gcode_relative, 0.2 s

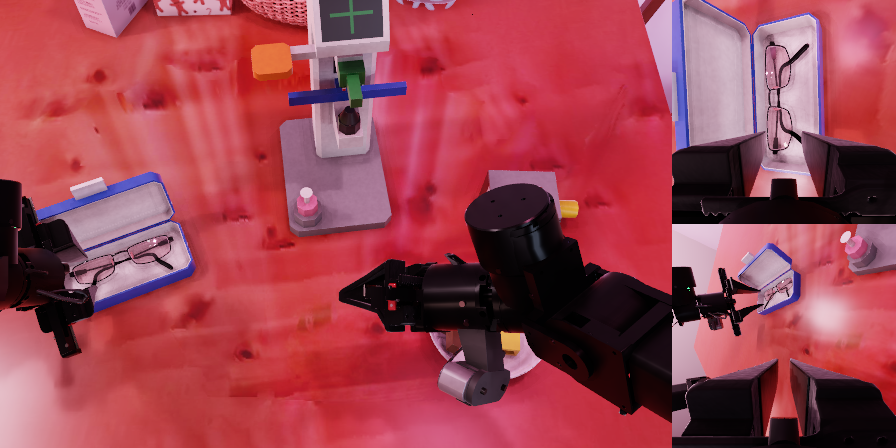R 234 -12 151, 21 82 -53, 29 -57 -77, 11. L 301 292 41, 44 -13 -89, -86 -36 -37, 34. Camera 0 0 711, 48 1 -88, 2 -100 0

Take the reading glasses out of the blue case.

T1 G91 G1 X0.0 Y0.0 Z0.0 A0.0 B0.0 C0.0 S9.7
T2 G91 G1 X-0.3 Y-0.1 Z-0.5 A0.4 B0.1 C-0.1 S34.5
